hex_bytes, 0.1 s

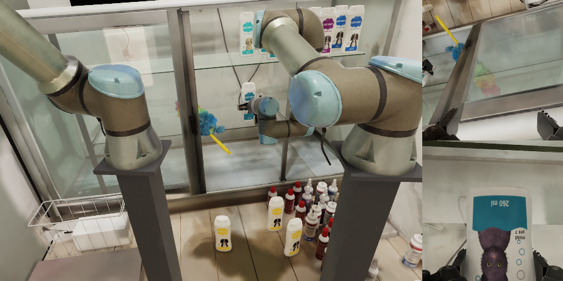R 157 491 1233, -17 34 93, -98 0 -18, 70. L -245 -48 978, 5 89 45, -99 -1 13, 88. Camera 1048, -3 48 87, 100 6 0

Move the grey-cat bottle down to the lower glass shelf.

80780080080F8068050CB800800800800800800000
